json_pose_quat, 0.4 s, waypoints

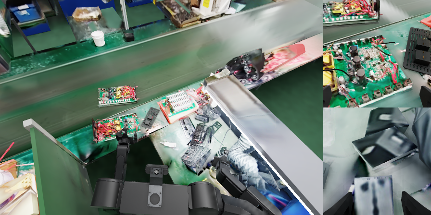R 295 -430 33, 54 -21 -82, -37 -93 0, 55. L 448 221 96, 93 -2 -38, -1 -100 2, 99. Camera -86 -9 1227, 56 0 -83, 5 -100 3
{"right": {"position": [0.295, -0.430, 0.033], "rotation": [0.055, 0.936, -0.180, 0.299], "gripper": 0.055}, "left": {"position": [0.448, 0.221, 0.096], "rotation": [0.013, 0.830, 0.001, 0.558], "gripper": 0.099}}

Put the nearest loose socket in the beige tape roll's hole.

{"right": {"position": [0.297, -0.428, 0.033], "rotation": [0.053, 0.935, -0.180, 0.302], "gripper": 0.056}, "left": {"position": [0.447, 0.221, 0.094]}}
